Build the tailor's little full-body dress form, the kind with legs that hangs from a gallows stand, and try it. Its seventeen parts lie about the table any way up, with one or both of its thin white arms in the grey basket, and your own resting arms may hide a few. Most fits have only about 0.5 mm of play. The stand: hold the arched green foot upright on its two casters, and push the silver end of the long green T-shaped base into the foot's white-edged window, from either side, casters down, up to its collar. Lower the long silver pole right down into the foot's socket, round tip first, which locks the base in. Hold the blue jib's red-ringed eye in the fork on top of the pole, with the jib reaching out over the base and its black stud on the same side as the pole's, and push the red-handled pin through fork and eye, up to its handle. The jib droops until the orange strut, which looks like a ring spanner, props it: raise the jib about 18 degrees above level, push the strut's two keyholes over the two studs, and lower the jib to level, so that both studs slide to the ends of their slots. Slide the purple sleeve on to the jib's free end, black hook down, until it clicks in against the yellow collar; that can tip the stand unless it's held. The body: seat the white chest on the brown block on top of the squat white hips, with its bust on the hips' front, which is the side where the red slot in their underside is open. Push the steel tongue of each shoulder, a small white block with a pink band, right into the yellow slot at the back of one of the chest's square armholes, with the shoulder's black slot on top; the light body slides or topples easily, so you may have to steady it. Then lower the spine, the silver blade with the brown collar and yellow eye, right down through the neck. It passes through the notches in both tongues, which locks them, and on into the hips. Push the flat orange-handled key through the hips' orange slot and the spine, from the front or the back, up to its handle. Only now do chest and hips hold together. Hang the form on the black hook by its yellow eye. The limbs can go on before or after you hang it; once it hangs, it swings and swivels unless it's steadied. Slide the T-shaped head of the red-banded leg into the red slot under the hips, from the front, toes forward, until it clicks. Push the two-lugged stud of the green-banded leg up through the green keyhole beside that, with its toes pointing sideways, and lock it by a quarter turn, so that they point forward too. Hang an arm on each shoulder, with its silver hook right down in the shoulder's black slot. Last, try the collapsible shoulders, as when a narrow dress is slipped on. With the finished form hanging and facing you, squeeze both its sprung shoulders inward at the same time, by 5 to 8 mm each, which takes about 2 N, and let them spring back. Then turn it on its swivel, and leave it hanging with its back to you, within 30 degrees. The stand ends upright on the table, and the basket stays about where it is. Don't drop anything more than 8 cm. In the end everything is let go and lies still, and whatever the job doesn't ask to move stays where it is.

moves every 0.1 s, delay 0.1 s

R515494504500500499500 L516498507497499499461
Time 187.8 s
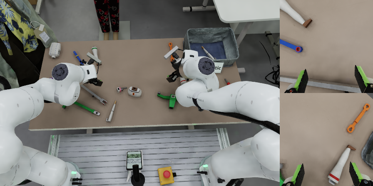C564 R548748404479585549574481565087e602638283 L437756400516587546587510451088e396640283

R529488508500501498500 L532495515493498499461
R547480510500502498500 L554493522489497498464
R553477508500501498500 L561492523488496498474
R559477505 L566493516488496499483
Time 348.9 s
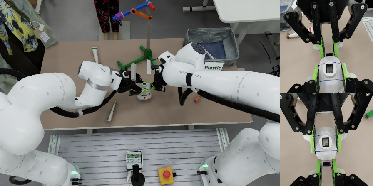C564 R517747380450587498499501600021e606639292 L510746380586551502502500400041e408642298

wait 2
R501500500500500500514 L500500500500500500514
R501500500500500500513 L500500500500500500513
R501500500500500500513 L500500500500500500513
R501500500500500500506 L500500500500500500507
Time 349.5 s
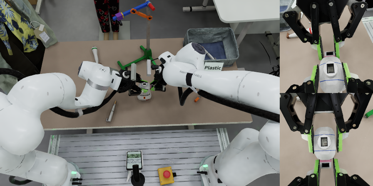C564 R517747380450587498499501600035e606639292 L510746380586551501502500400054e408642298

hold
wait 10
R504492500 L489494500
R509484500 L477487500
R512478499 L464486502498499502486
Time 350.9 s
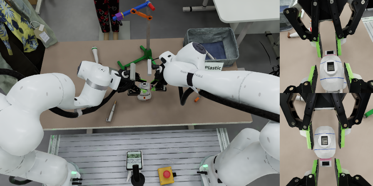C564 R519744381450587498499501600034e608639290 L506744380586551502502500400054e407642295

R513479499 L460490504495498504486
R510484500 L451503511490493510489
R507487501 L442512516485489515500
R503494500 L436515516484487517500
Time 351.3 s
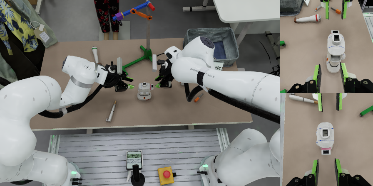C564 R524736381450586498499501600034e613639286 L485744384578562504515487402040e403640288

L436513515485486517500
L434513512486485517500
L434512510486484517500
L433511508487482517500
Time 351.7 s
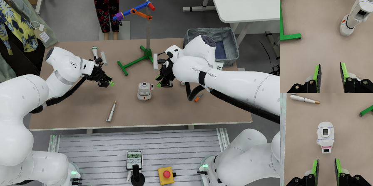C564 R524736380450587498499501600034e613639285 L457749389561579504543472414040e401640285

L433509507489481517500
L433507503490480517500
L432507502490479517500
L431505500492479516500
